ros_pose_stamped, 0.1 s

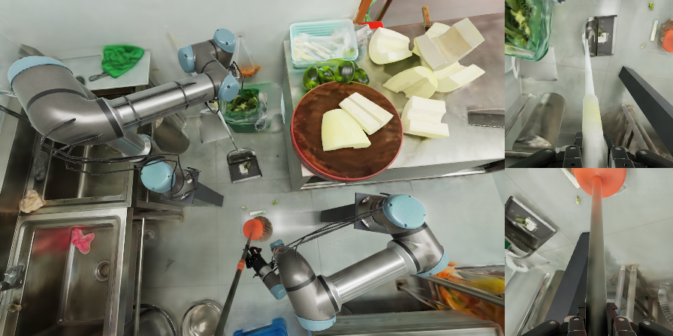R -276 111 -318, 47 68 -57, -88 39 -27, 25. L 398 333 152, -16 38 -91, -95 -32 3, 25. Camera -107 -1 984, 24 11 -97, 15 -99 -8
right_pose: {position: {x: -0.2761, y: 0.1107, z: -0.3178}, orientation: {x: -0.534, y: 0.706, z: 0.145, w: 0.442}}
right_gripper: {position: 0.0248}
left_pose: {position: {x: 0.3980, y: 0.3329, z: 0.1524}, orientation: {x: -0.793, y: 0.571, z: 0.180, w: 0.110}}
left_gripper: {position: 0.0245}

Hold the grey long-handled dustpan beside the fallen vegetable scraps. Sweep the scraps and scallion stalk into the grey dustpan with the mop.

right_pose: {position: {x: -0.2760, y: 0.1106, z: -0.3178}, orientation: {x: -0.534, y: 0.707, z: 0.145, w: 0.441}}
right_gripper: {position: 0.0003}
left_pose: {position: {x: 0.3163, y: 0.2382, z: 0.1521}, orientation: {x: -0.782, y: 0.584, z: 0.186, w: 0.115}}
left_gripper: {position: 0.0000}
